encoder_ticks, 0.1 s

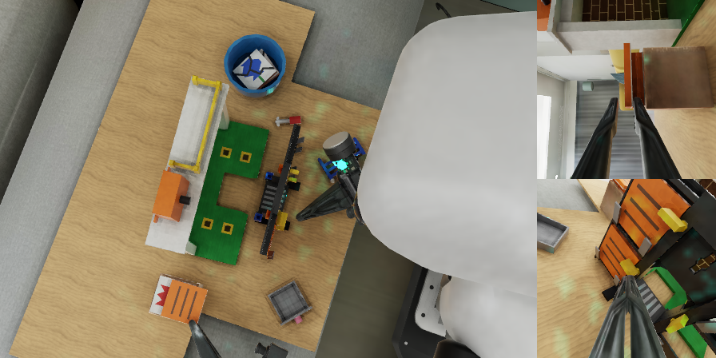R joints -17 -30 71 -5 -8 -23 6, 188 8 85, 68 69 -26, 71 -51 48, 0. L joints -20 38 -28 42 40 40 -48, 276 210 89, 75 -66 -1, 0 1 -100, 15. Camera 202 130 955, 6 -17 -98, -94 -34 0
1852,1711,2853,1990,1959,1790,2112,0,1825,2476,1724,2521,2502,2505,1501,15

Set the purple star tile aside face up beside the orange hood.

1852,1711,2853,1990,1959,1790,2112,0,1832,2453,1773,2524,2532,2488,1488,17
